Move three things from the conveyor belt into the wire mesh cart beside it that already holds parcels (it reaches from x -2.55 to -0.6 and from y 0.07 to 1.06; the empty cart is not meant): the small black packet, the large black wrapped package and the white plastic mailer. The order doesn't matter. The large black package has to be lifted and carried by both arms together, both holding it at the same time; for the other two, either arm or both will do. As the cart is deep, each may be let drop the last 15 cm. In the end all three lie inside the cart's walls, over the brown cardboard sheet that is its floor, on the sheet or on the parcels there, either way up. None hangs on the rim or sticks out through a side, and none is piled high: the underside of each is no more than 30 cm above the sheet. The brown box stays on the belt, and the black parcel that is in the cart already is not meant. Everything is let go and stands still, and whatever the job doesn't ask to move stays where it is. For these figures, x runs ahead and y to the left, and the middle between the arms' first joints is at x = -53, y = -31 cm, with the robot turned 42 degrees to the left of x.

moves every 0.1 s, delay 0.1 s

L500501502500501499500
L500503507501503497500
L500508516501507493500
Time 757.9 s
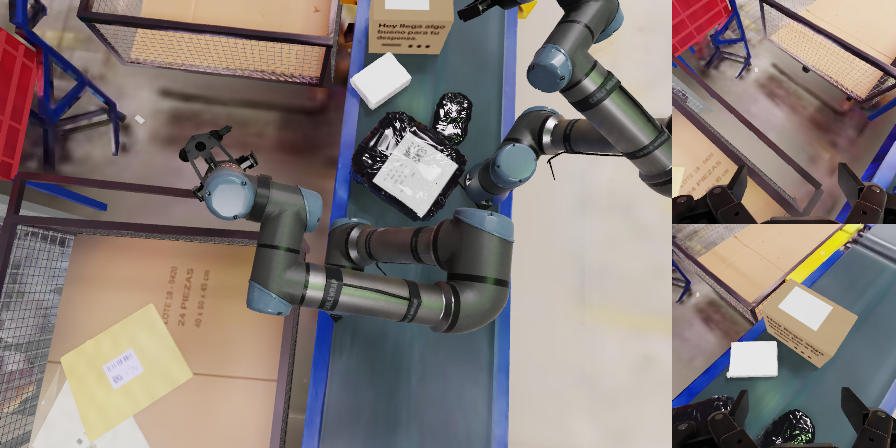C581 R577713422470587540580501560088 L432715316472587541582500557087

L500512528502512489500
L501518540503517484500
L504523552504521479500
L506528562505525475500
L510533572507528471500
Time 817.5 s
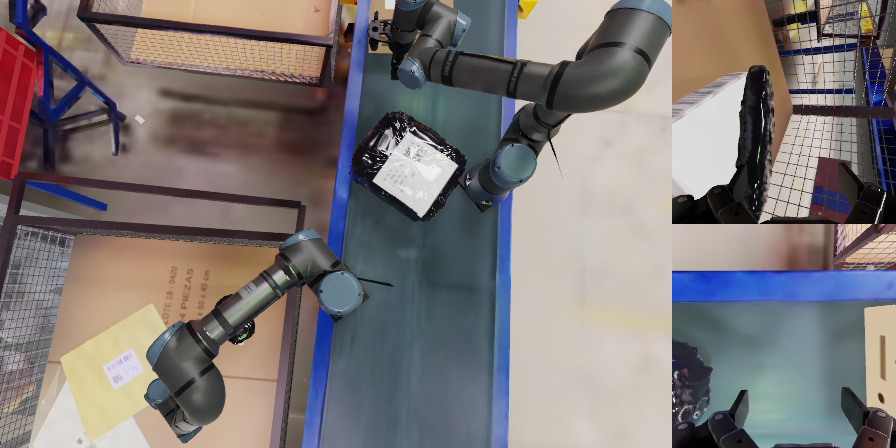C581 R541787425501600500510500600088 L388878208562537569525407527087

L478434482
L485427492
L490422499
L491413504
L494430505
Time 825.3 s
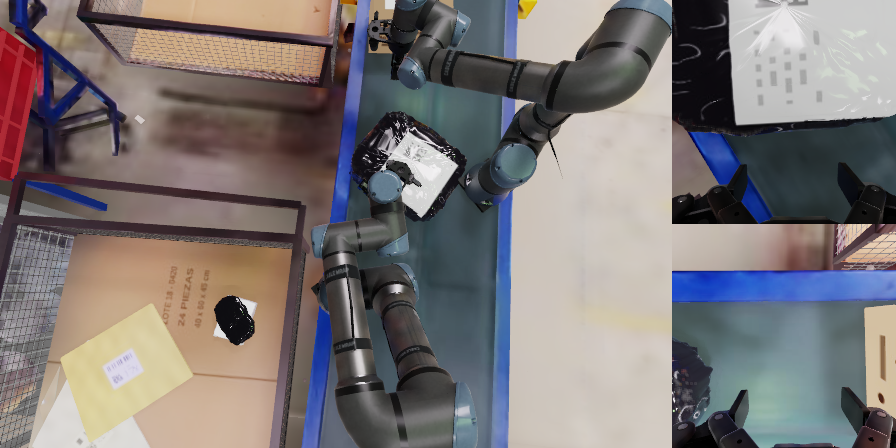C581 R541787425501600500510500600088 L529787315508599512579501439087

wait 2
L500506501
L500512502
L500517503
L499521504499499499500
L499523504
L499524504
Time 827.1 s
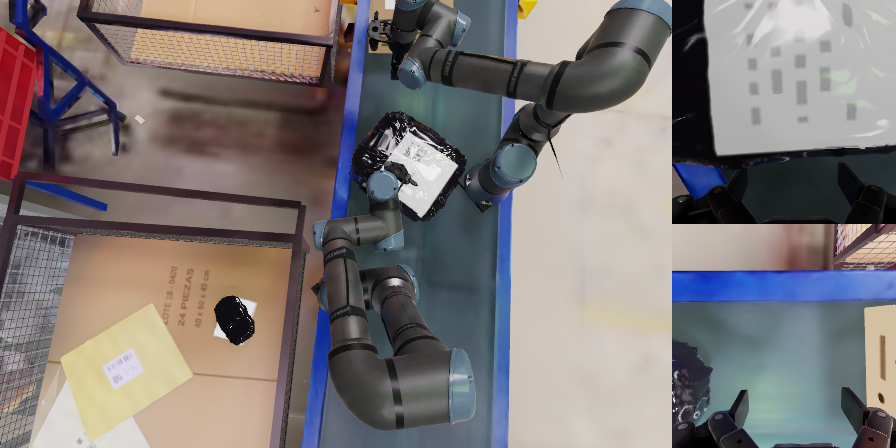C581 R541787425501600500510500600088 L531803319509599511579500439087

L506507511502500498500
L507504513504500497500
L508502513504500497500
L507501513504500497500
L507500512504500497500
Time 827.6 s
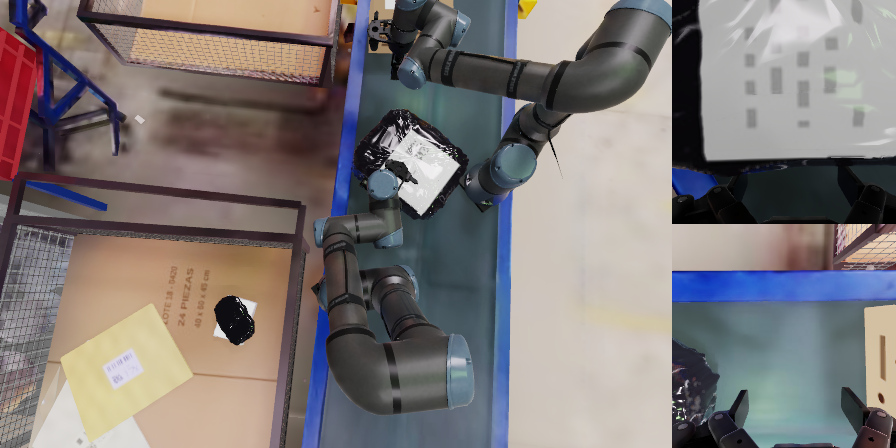C581 R541787425501600500510500600088 L532805322511599513579500439087

L506500511504500497500
L506500510503500497500
L505500509503499497500
L504500509503499497500
L504500508503499498500
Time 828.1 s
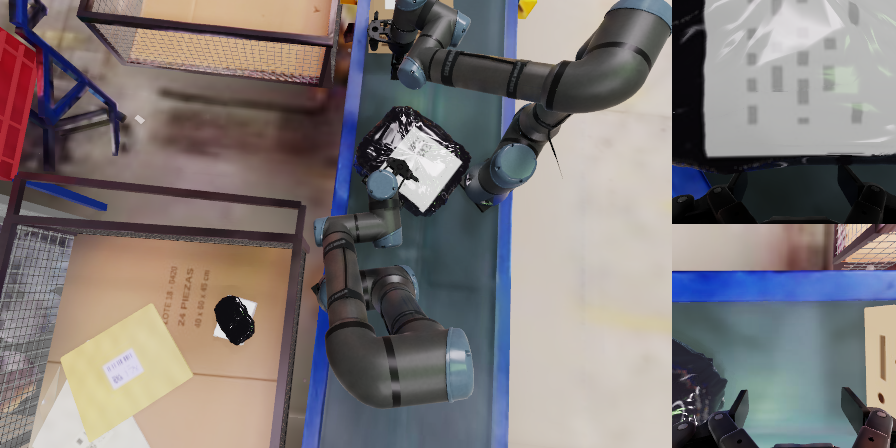C581 R541787425501600500510500600088 L534805326514598517579499439087

L503500507503499498500
L503500507503500497500
L503500506504500497500
L503500506504500497500
L503500505504500497500
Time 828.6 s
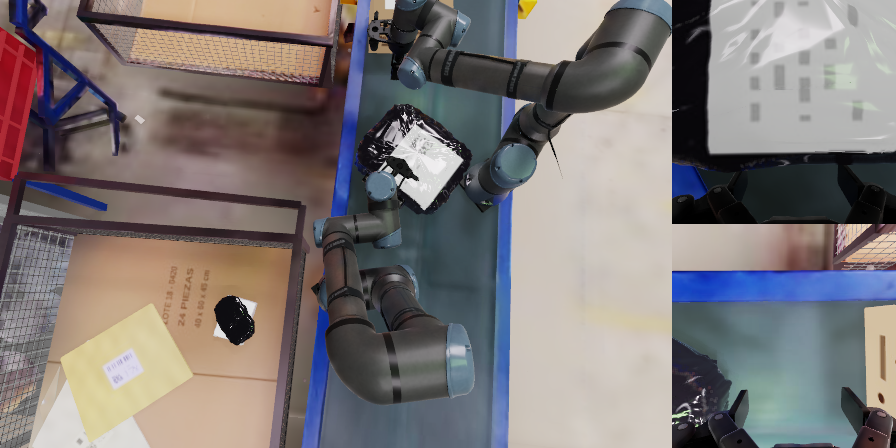C581 R541787425501600500510500600088 L535805327516597520579499439087

L502500505504500497500
L502500505503500497500
L502500505503500497500
L502500505503500497500
L502500505503500497500
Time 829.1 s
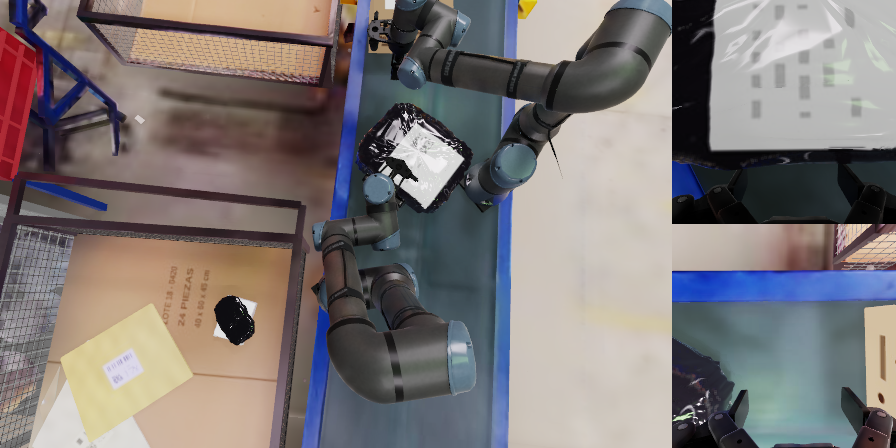C581 R541787425501600500510500600088 L536805329519595523579499439087

L502500505504500497500
L502500505504500498500
L502500505504500498500
L502500504503499498500
L501500503
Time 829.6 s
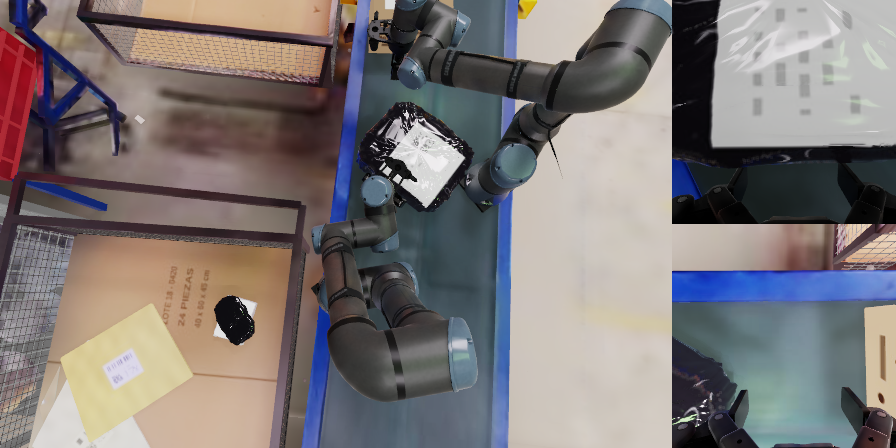C581 R541787425501600500510500600088 L537805330521594527579500439087

L501500502
hold
hold
hold
hold
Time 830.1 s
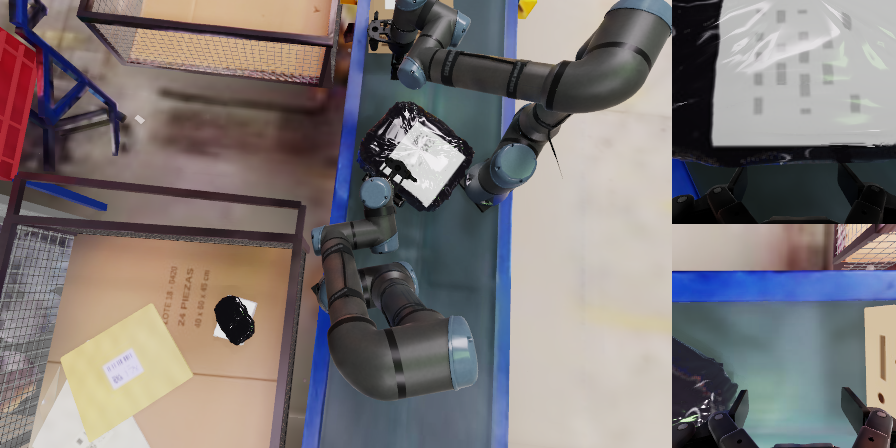C581 R541787425501600500510500600088 L537805330522593528579499439087

R501500500
R506500498499497501500
R512500496497494501500
R520500493495490502500
R528500489493486503500
R536501485492482504500
R542501481490478505500
R547501476489475507500
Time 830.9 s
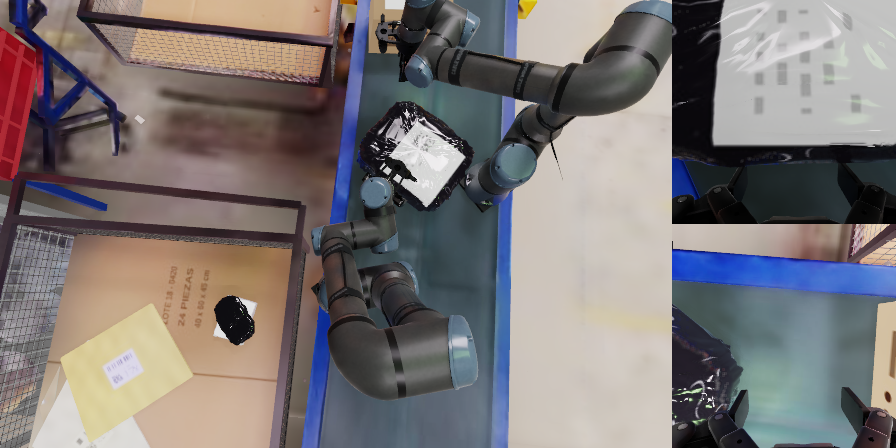C581 R549787422499600494496506600088 L537806330522593528580499439087

R550501473489472509500
R551500469489471511500
R552500466489470513500
R551500463489469515500
R549500462490469517500
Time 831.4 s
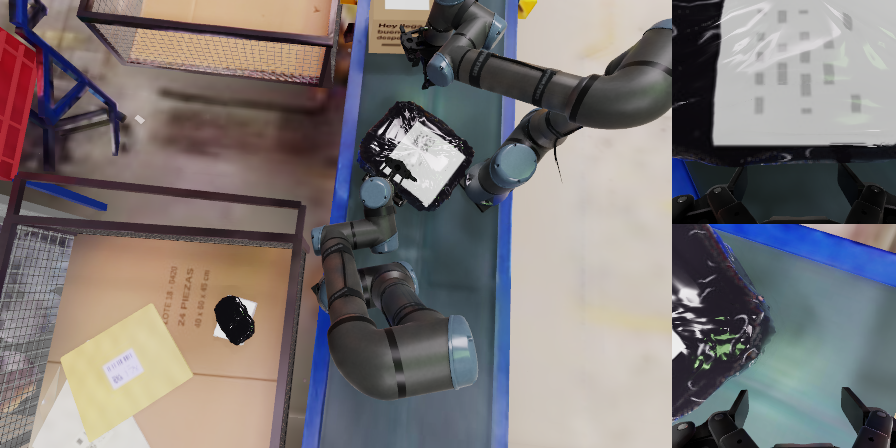C581 R562787415493598482469515594088 L537805330522593528580499439087

R546499461491470518500
R542499461493471519500
R538499461494473520500
R533499463495475520500
R529499466496478519500
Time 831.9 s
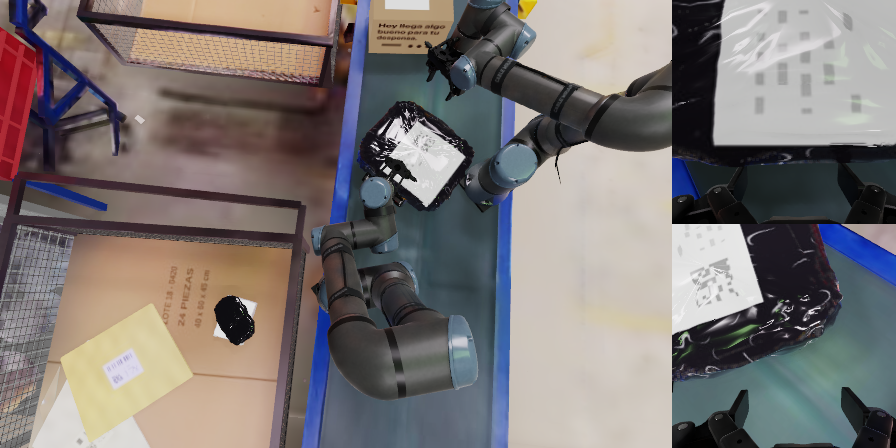C581 R576787403482594469439514578088 L537805330522593528580499439087

R524499469498480518500
R520499474499484516500
R515499478499487513500
R511499484500491510500
R507500490500494506500
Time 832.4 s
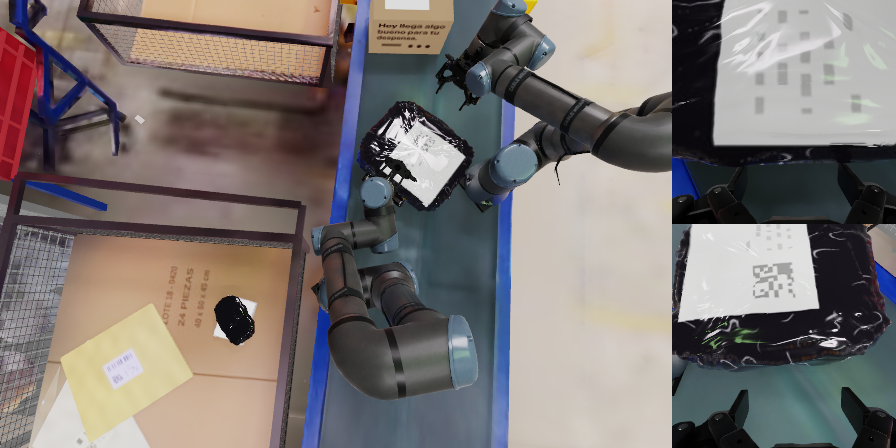C581 R583786394472588463423502563088 L537805330522593528580499439087

R504500494500497504500
R502500497
R501500498
hold
hold
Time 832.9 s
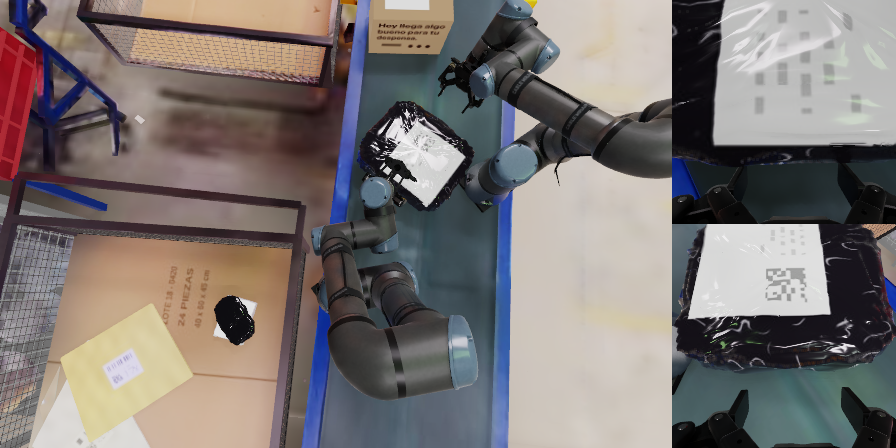C581 R584786392470588462421500561088 L537805330522593528580499439087

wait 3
R501503499 L500500498
R503507497 L500501495
R504510496 L500501493500501500500
R505512495 L500502491
R505513494 L500502490
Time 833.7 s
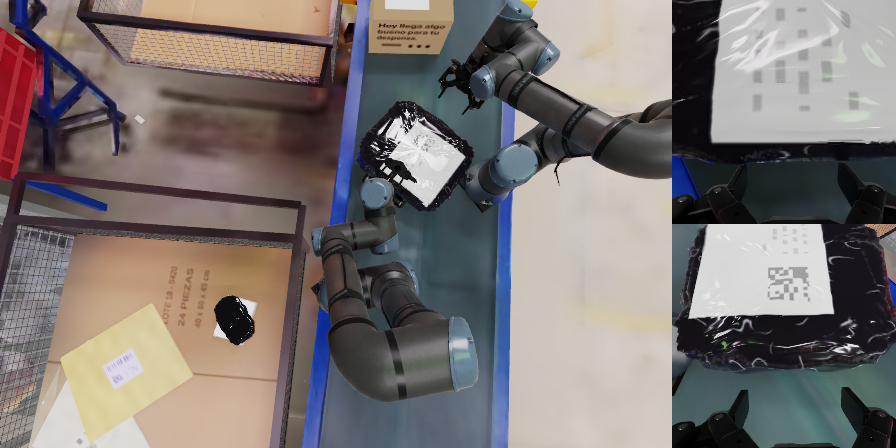C581 R585788391470587462421500561088 L537806329522593528579499439087

R506513494 L500503490
R505514494 L500503492
R503515495 L500503493
R502515496 L500503495
R501515497 L500503496
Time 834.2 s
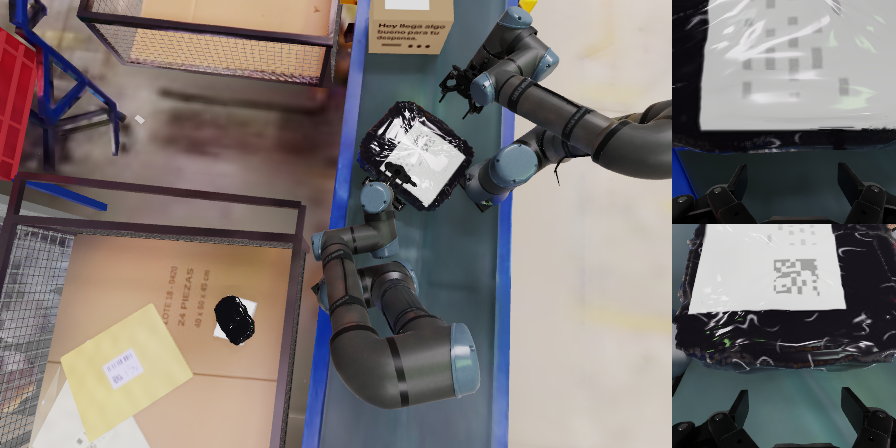C581 R586792389470587462421500561088 L537806327522593528579499439087

R500516498 L500504497
R499516498 L500504499
R499516499 L500504499
R499517499 L500504499
R499517499 L499504499
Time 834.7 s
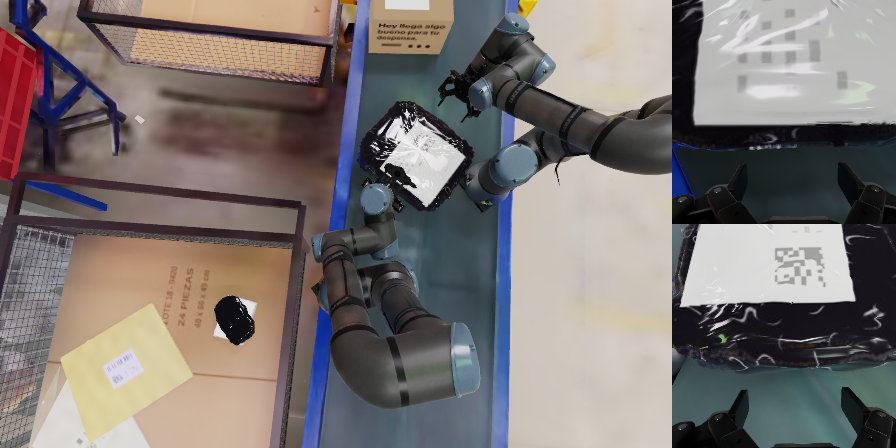C581 R586797389470587462421499561088 L537807326522593528579499439087

R499517499 L499504499
R499517498 L499504500
R498516498 L500504500
R498516498 L500504500
R498516499 L500504499
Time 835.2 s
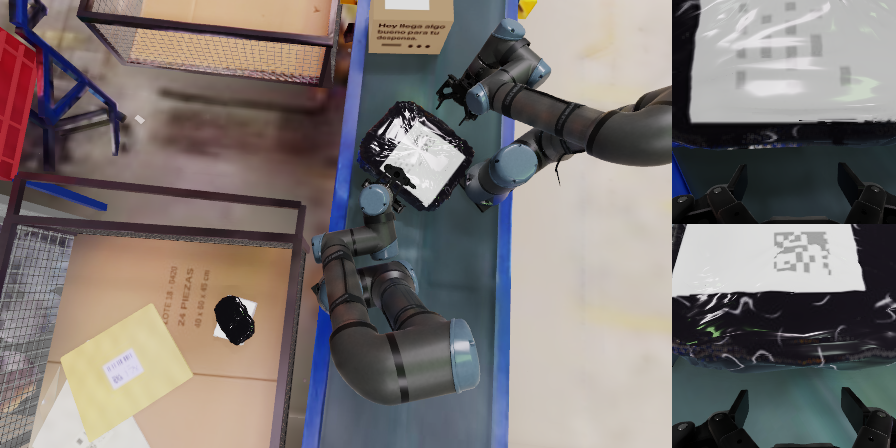C581 R586801388470587462421500561088 L537808326522593528579499439087

R498517499 L500504499
R499517499 L500504499
R499517499 L500504499
R499517498 L499504499
R499516498 L500507500
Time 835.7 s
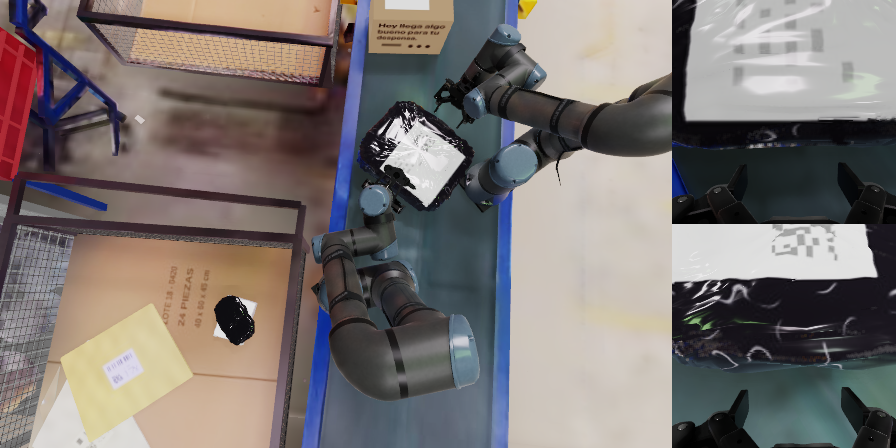C581 R586807388470587462421500561088 L537810326522593528579499439087

R498516498 L500509500
R498516498 L501511501
R498516498 L501513501
R498517498 L501515501
R498517498 L501516501
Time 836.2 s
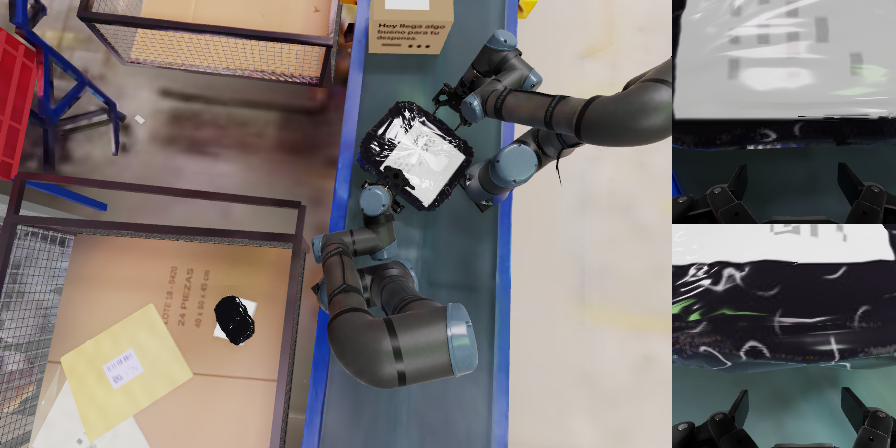C581 R585811387470587462421500561088 L537812326523593528579499439087

R497516497 L503516503
R496515495 L504515504
R496513494 L504513505
R496510495 L504510504
R496507495 L504507504
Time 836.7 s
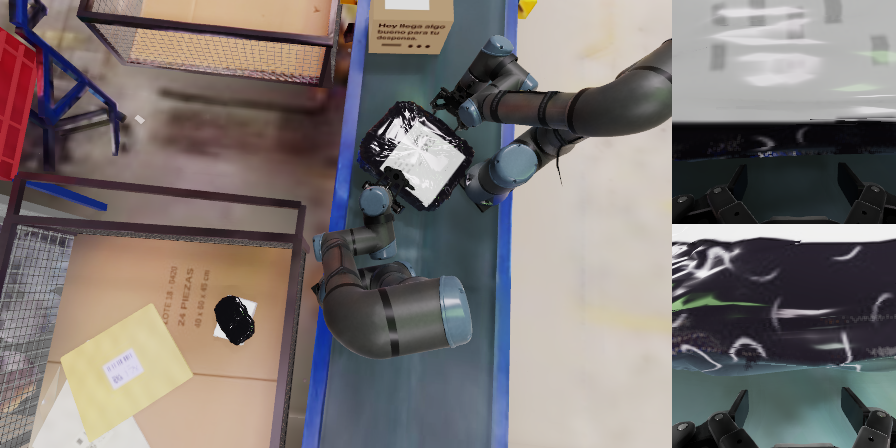C581 R584816386470587462421500561088 L538817327523593528579499439087

R496504495 L504504505
R496502495 L503502505
R496501495 L503501505
R496501496 L503500505
R497500496 L503500504
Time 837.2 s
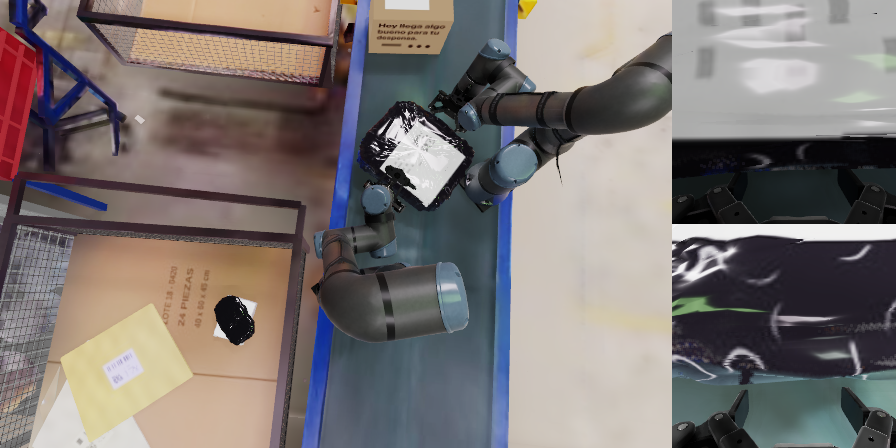C581 R583817385470587462421500561088 L539818328523593528579499439087

R497500497 L502500504
R497500497 L502500504
R497500497 L502500504
R497500497 L502500504
R497500497 L502500504
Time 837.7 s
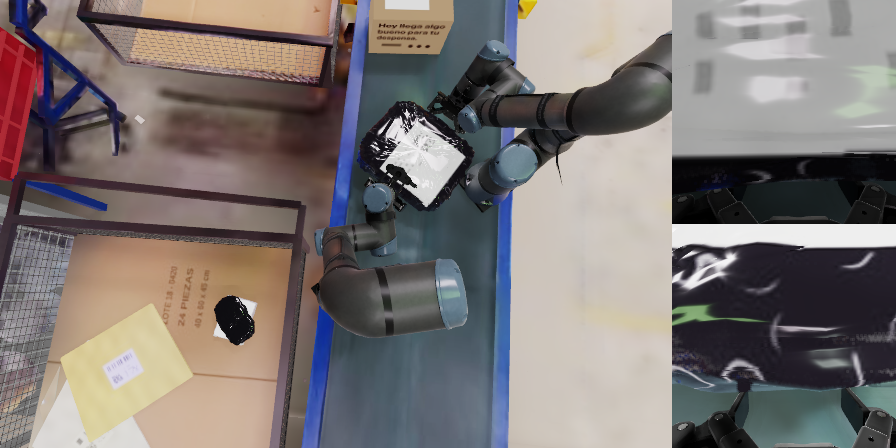C581 R582817384470587462421500561088 L540818330523593528579499439087

R497500497 L503500504
R497500497 L503500504
R496500497 L503499504
R496499496 L503499504
R500500500 L500500500
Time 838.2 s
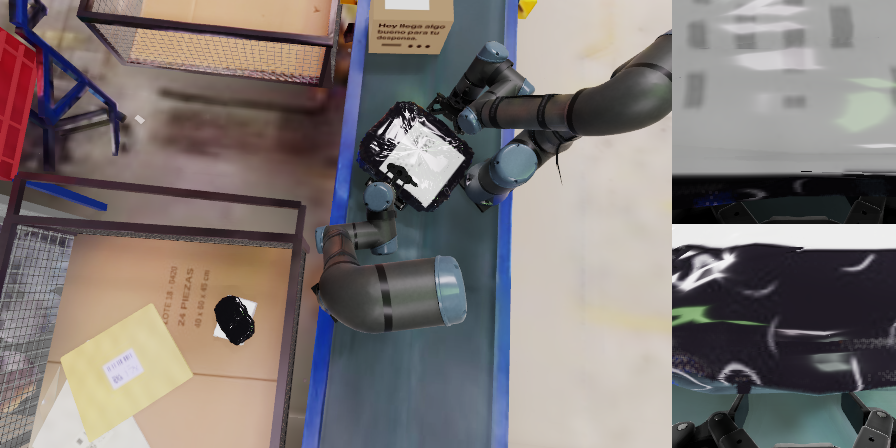C581 R582817383470588462421500561088 L540818330522594527579499439087

hold
L499500499
hold
hold
R499497500 L500497501
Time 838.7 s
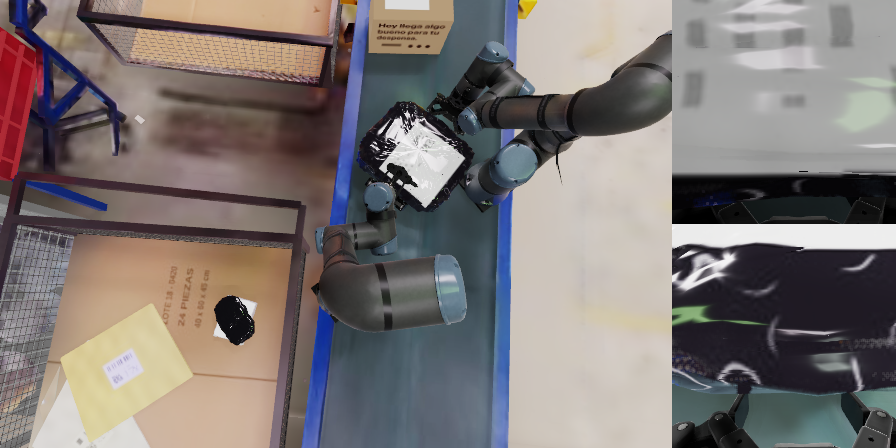C581 R582817383470588462421500561088 L540819330522593528579499439087

R498494499 L501493502
R498470499 L501470502
R498447499 L501446502
R498450500 L501449503
R499460499 L501459502
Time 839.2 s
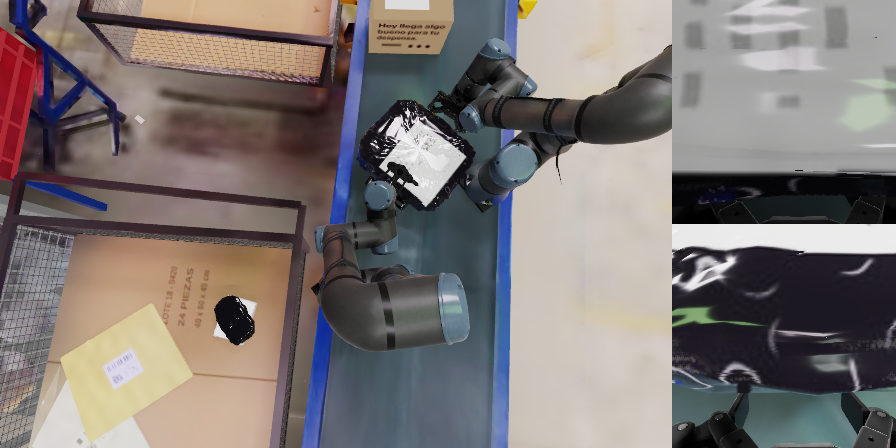C581 R582810383470588462421500561088 L540811330522594527579499439087

R499475499 L501474501
R499487499 L501485501
R499493499 L501492502
R498496499 L501495502
R498498500 L501497502
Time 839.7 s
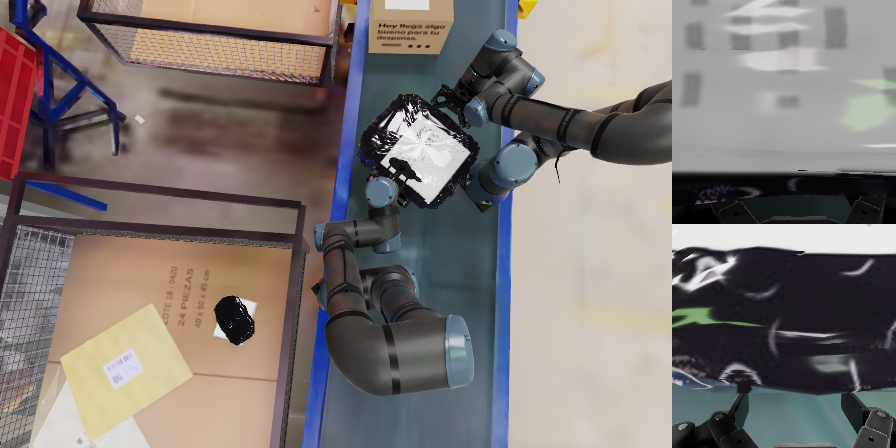C581 R582804383470588462421500561088 L540806330522594527579499439087

R498498500 L501497502
R498499500 L501497502
R492498500 L496497502500499500500
R486498500500499500500 L492497501
R481498501 L487497501
R477498501500498500500 L484497500501498501500
R475498501 L483497500
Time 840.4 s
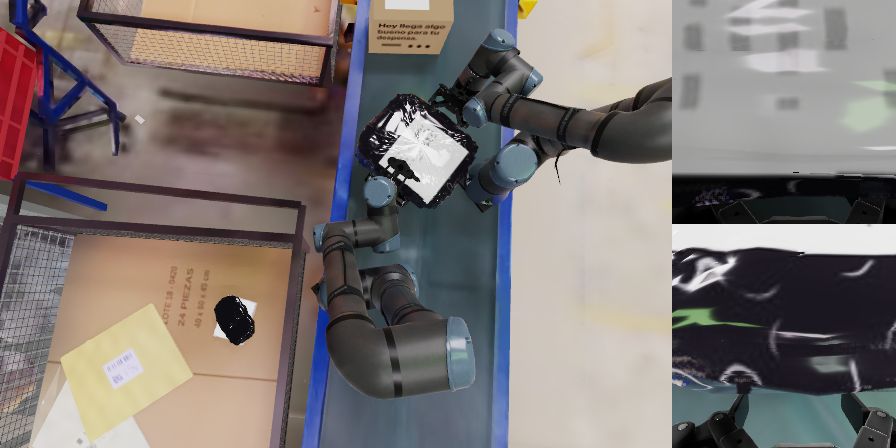C581 R579804383471588462421500561088 L538805330522594527580499439087

R474498500499497500500 L483497499
R473498500 L482497499501498500500
R475498500 L484497499
R475498500499498501500 L484497499501498500500
R475497500499498501500 L484497499501498500500
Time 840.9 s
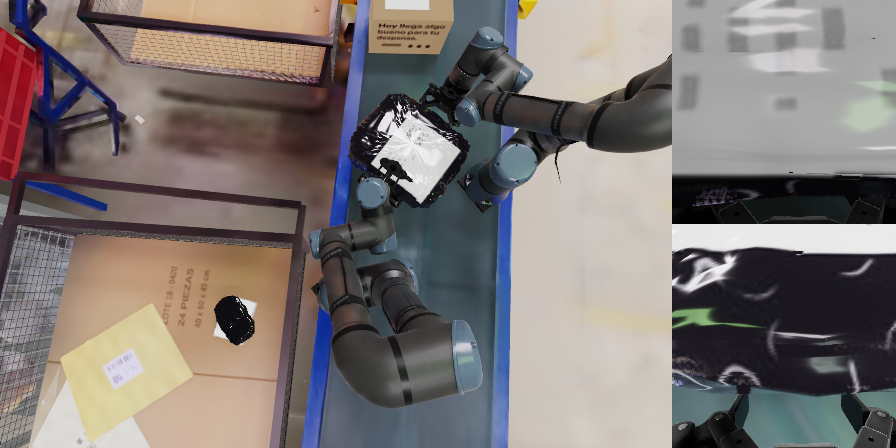C581 R573804384472588461419500559088 L533805329520594528581500441087

R474497500500497501500 L483497499501497500500
R473497500500497501500 L483497499
R473497500500497501500 L482497499500497499500
R473497500499497501500 L482497499
R473497500499497501500 L482497499500497499500
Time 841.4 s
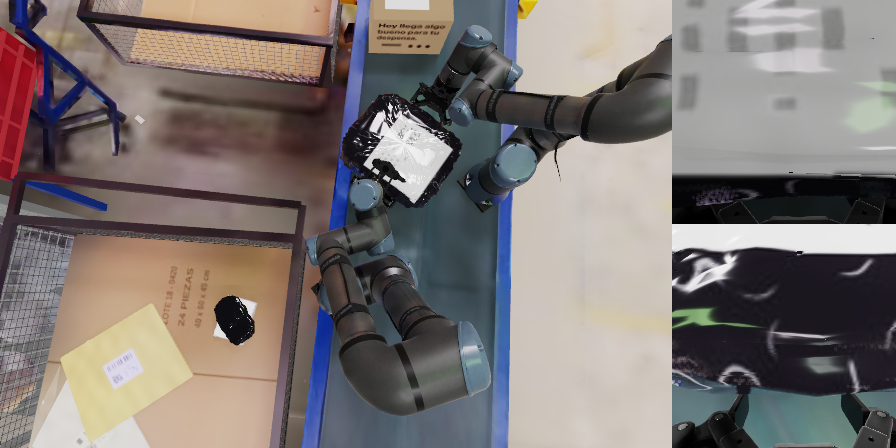C581 R565803384473588460418500557088 L527804329519594528583500444087

R475498500 L484498499
R475498500499497501500 L484498499
R475498500 L484498499501497500500
R474497500499497500500 L484498499
R473497499 L483498499
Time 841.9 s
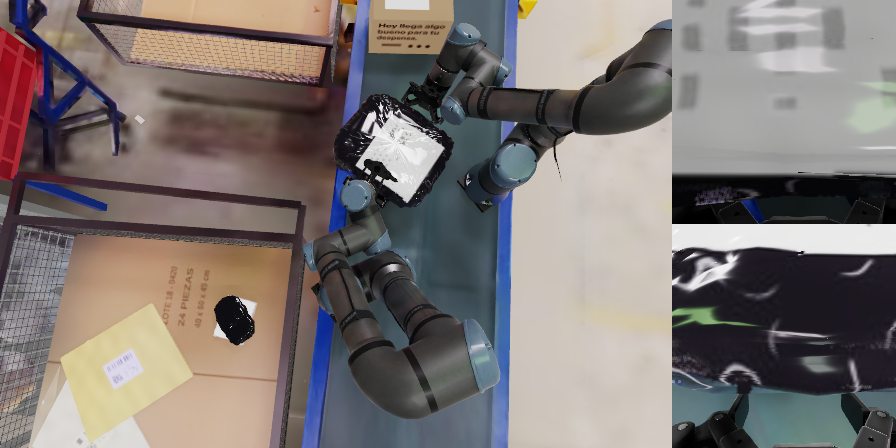C581 R559803384474587459416500554088 L522804328519594529584500446087

R473497499499497500500 L482497498501497500500
R473497499 L482497498
R472498499499497501500 L482497498501497500500
R475498499 L484498499
R475498499500497501500 L484498499500497499500
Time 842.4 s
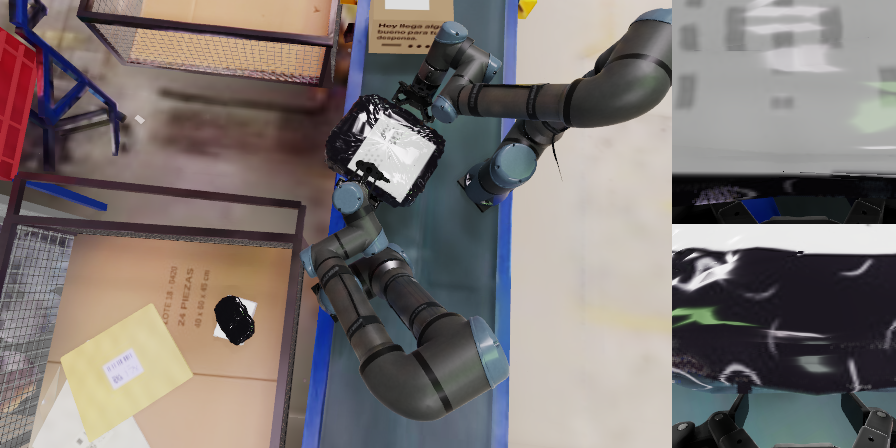C581 R552803385475587458415501552088 L516804327518594530585500448087

R475498499 L484498499
R474497499500497501500 L483498498500497499500
R473497499499497501500 L483497498
R473497499499497501500 L482497499501497500500
R473498498499497501500 L482497499
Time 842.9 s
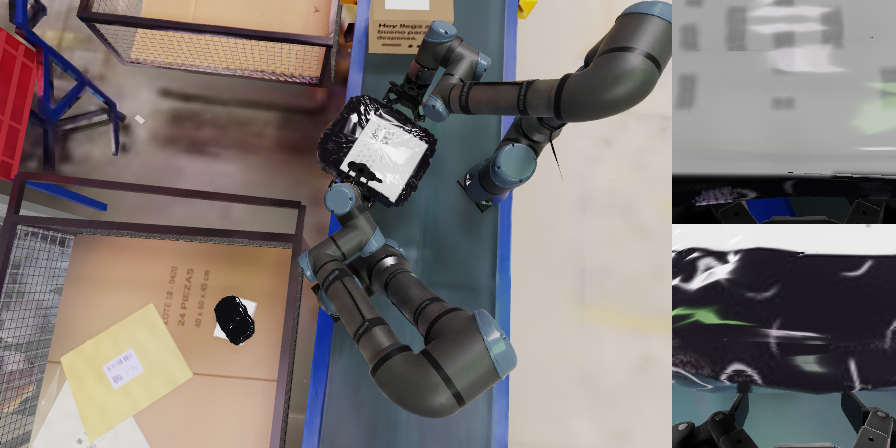C581 R545802385476587457413500550088 L511804326517594530587499451087

R473498498499497501500 L482497498
R475498498 L484498498501498500500
R475498498 L484498498
R475498498499497500500 L484498498501497500500
R474498498 L483498498
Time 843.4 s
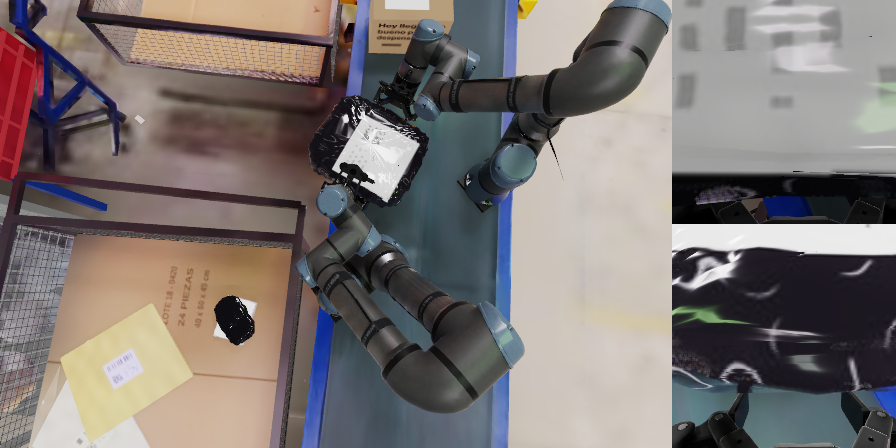C581 R538802385477587456412500547088 L505803326516594530588500453087

R473498497499497500500 L483498498500497500500
R473498497499497501500 L482498497
R473498497499497501500 L482498497500497499500
R473497497499497501500 L481497498
R475497497 L483497498
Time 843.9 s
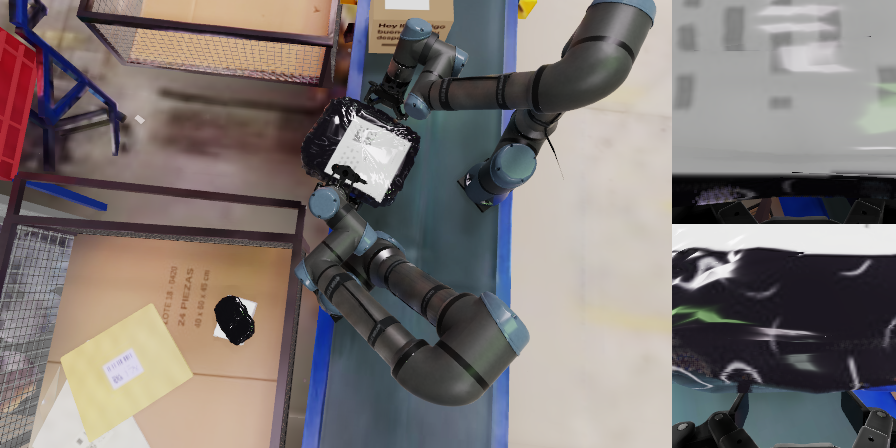C581 R530802385478586455410501545088 L499803324516594530590500456087

R475498497 L483497498501498500500
R475498496499497500500 L483498498501498500500
R474498496 L483498498501497500500
R474498496499497501500 L482498498
R473498496499497501500 L482497497
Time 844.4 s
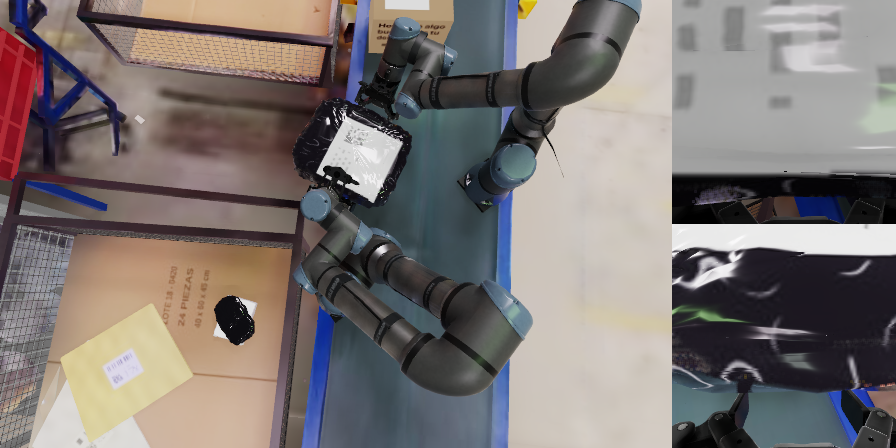C581 R523802384479586454409501542088 L494803323515594531591499458087

R473498495499497501500 L481497497501497500500
R473498495499497501500 L481497497
R476498495 L483497497
R476498495 L483498497501498500500
R476498495499498500500 L483498497501498500500
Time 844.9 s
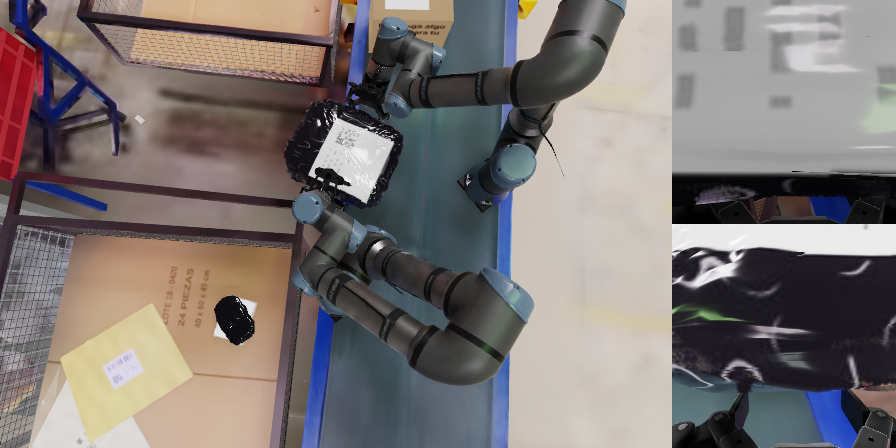C581 R516801384480586453408500540088 L489803322514594532592499460087

R475498495499497500500 L482498497501497500500
R474498494 L482498497
R473498494499497500500 L481498496
R473498494499497501500 L481497496500497500500
R473498494499497501500 L481498496
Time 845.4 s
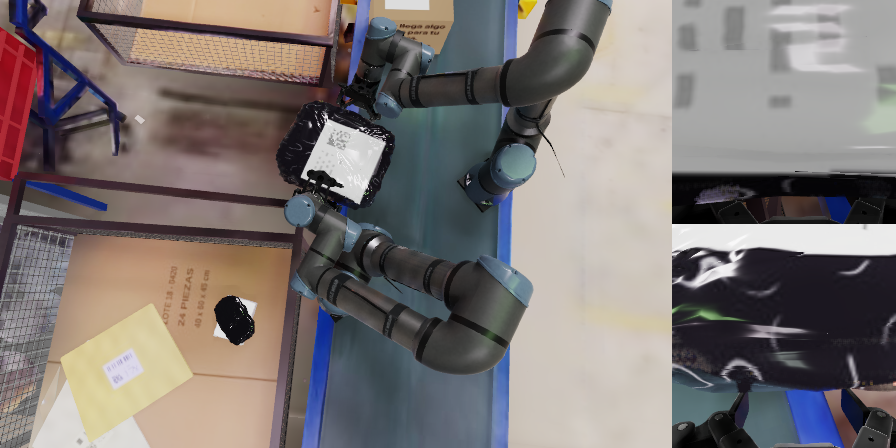C581 R509801383481586452407501538088 L484802321513594532593500462087

R476499494 L483498496
R476499493 L483498496500498500500
R476499493499498500500 L483498495
R475498492499497500500 L482499495500498500500
R474498492499497500500 L482499495501498500500
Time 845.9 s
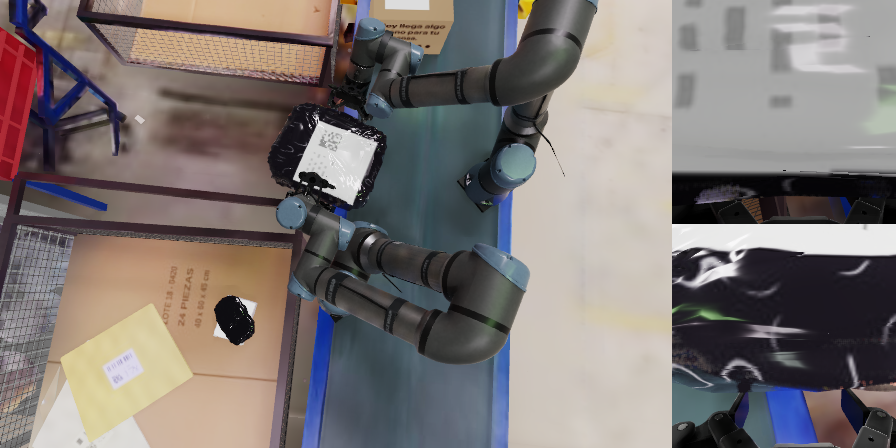C581 R502801382482586451406501535088 L478802319512594532594500465087

R474498492499497501500 L481499494501497500500
R473498492499497501500 L481499494
R473498492499497501500 L481498494
R476499492 L483498495500498500500
R476499492 L483499495
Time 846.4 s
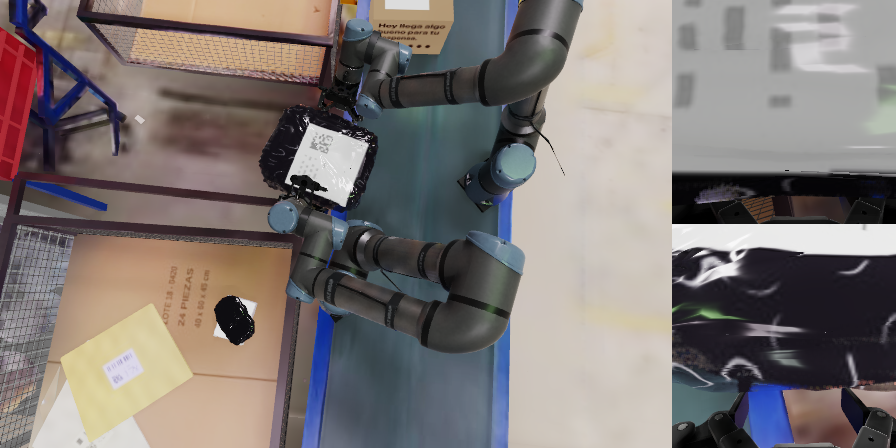C581 R495801381483585451406501533088 L473802317512594533594500467087

R476499491499498500500 L483499495500498500500
R476499491 L482499494
R475499490498498500500 L482499493501498500500
R474498490498497501500 L481499493501498500500
R474499490498497501500 L482499493501498500500
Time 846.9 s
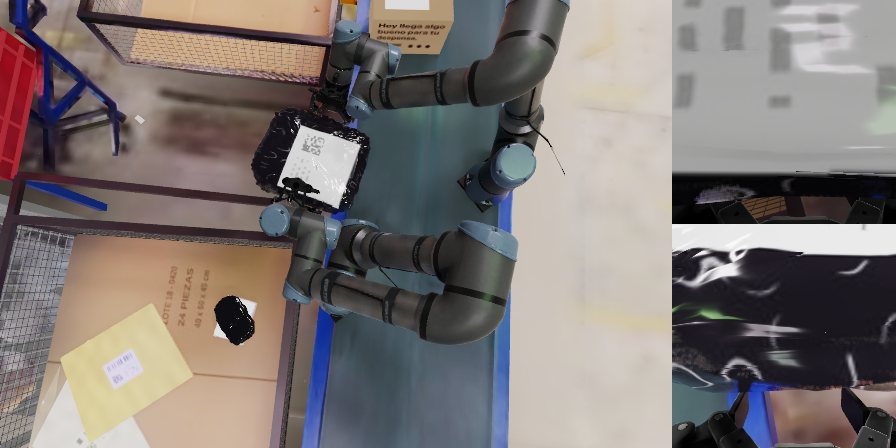C581 R488801379484585450405501531088 L467802315511594533595500469087

R474499490499497501500 L482499493501497499500
R476499491 L483499494
R477499490 L483499493
R477499489499498500500 L483499493500498500500
R476499489 L482500492
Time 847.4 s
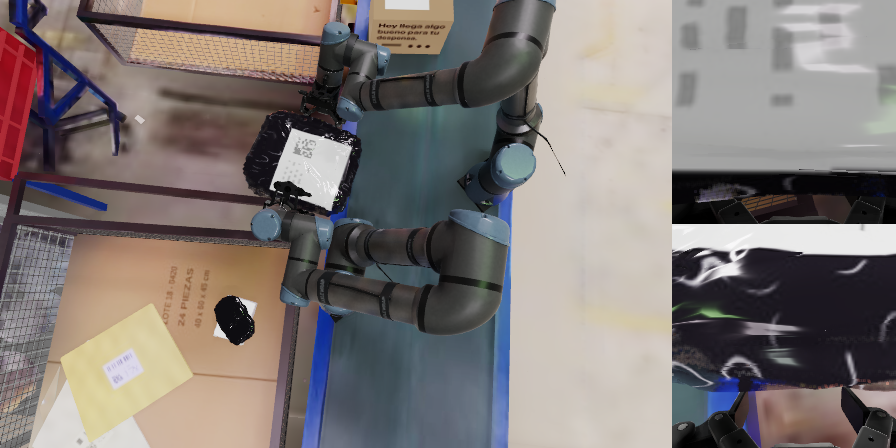C581 R482801377485585449404500529088 L462802313510594533596500471087

R476499488498498500500 L482500492
R475499487498498500500 L482500491500498500500
R475499487498498501500 L481500491
R475499487498497501500 L481500491
R477499488 L483500492500498500500
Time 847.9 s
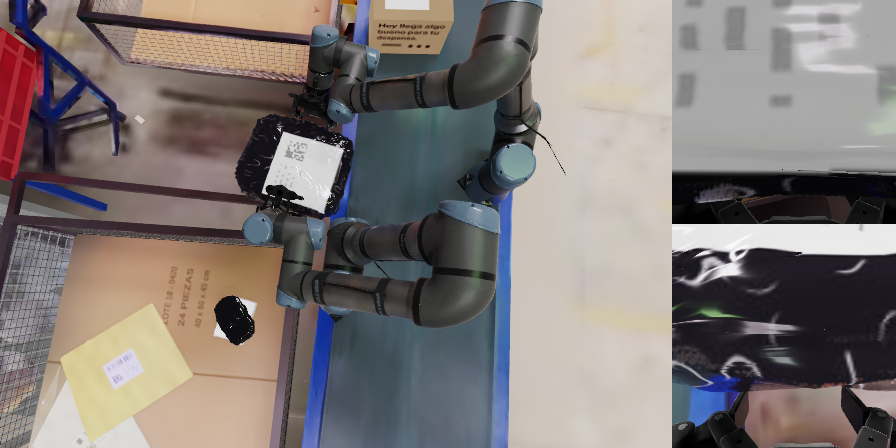C581 R475801375486584448404501527088 L456802310510594533596500473087

R477499488 L483500491
R477499487 L483500491501498500500
R477499486499498501500 L483500490
R476499485 L482500489
R476499485499498500500 L482500489501498500500
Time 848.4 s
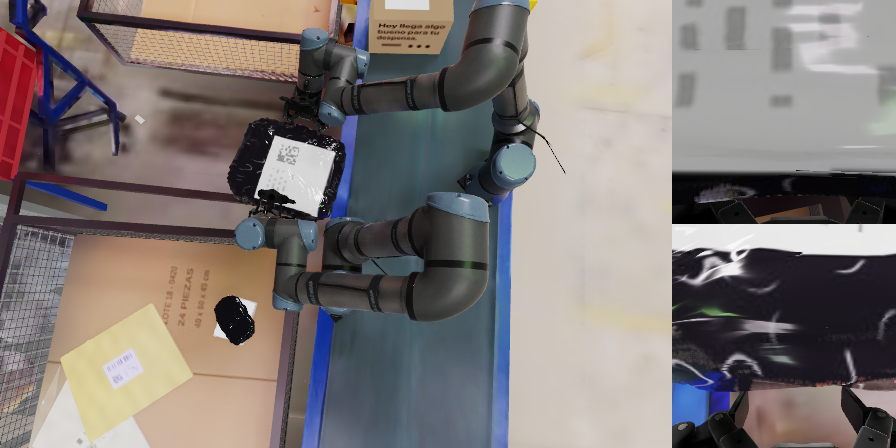C581 R468801372486583447403500525088 L451802306509594534597500475087

R476500485499498500500 L482500489
R476500485498498500500 L483500489
R478500486 L484500490500498500500
R479499486498498500500 L484500490
R479499485 L484501489
